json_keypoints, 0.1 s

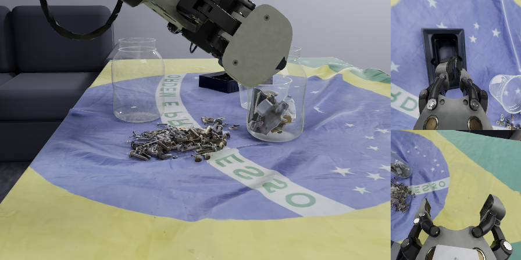R 455 -350 205, 78 20 -59, 24 -97 -2, 121. L 575 468 67, 64 22 -74, 51 -84 19, 2. Camera 371 -774 266, 7 95 -29, 100 -7 0
{"right": {"points": [360.8, -374.4, 275.1, 438.1, -281.7, 206.1, 471.6, -418.2, 203.4]}, "left": {"points": [498.3, 441.3, 155.2, 580.6, 458.6, 68.9, 569.5, 476.8, 64.7]}}

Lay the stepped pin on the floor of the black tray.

{"left": {"points": [509.6, 454.1, 142.1, 593.0, 476.2, 58.1, 581.8, 492.2, 53.6]}}
